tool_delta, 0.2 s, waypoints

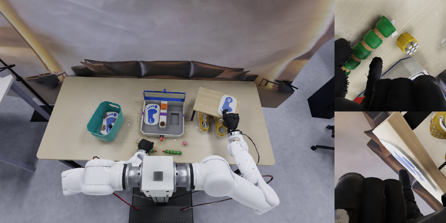R 416 1115 596, 10 75 66, -11 67 -74, 63, tips -63 -101 199, -41 -181 205, -42 -128 96, -29 -131 86, -8 -124 84. L -131 1254 411, 1 100 0, 6 -1 100, 36, tips -21 130 202, -13 170 188, -28 134 93, -16 135 89, 2 128 78. Camera 1279, 1 87 49, 100 -1 0

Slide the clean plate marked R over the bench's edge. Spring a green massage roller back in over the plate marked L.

R502496513501500500503t500500500i500500500l500500500 L500498512500500500502t501500500i500500500
